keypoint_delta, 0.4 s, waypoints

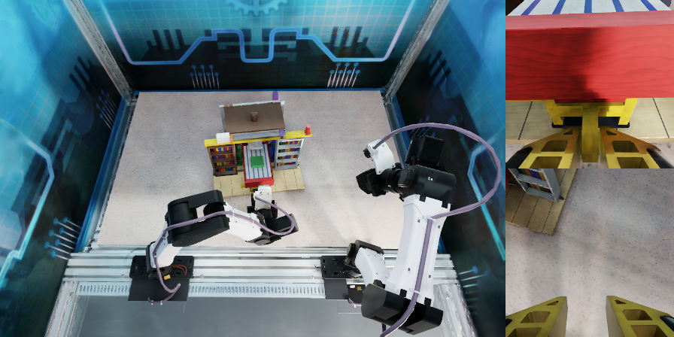R 300 690 350, -23 82 52, 91 0 41, 23. L 6 910 396, -10 35 93, 99 2 10, 10. Camera 942, -2 88 48, 100 2 0

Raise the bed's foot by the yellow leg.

R500500500496500498504500502 L499466506495495502504495503
